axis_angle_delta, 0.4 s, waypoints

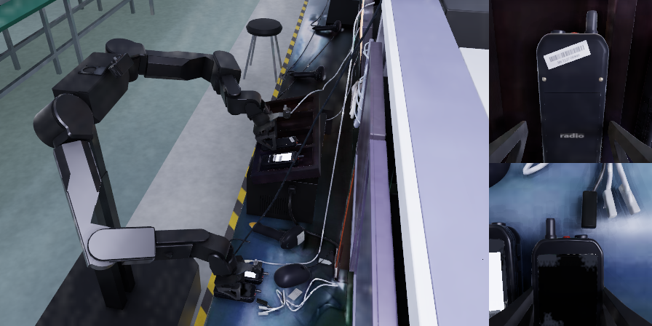R 625 -309 30, 35 -1 -94, -1 -100 0, 54. L 653 161 255, 45 4 -89, 9 -100 0, 72. Base. Camera 804 -1117 1143, -16 78 -61, 98 20 0

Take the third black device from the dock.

right position: 0.0 0.0 0.0; gripper: 6.9
left position: 0.0 -0.2 0.0; rotation: -0.85 -0.39 0.36 0.1; gripper: 1.3
base: 0.0 0.0 0.0
